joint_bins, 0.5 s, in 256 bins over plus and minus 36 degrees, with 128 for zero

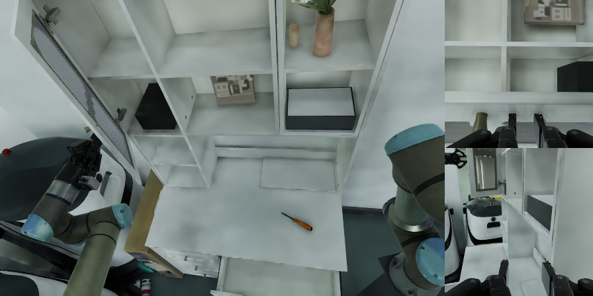R joints -2 -104 115 -29 -61 10, 261 -542 588, 53 81 -27, 84 -55 0, 40. L joints 91 -104 126 -204 -117 -90, 498 469 779, 90 -43 0, 0 0 -100, 22. Camera -129 45 1388, 61 5 -79, -16 -97 -18

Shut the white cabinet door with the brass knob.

128 128 128 128 128 128 117 103 124 131 129 156 128 63
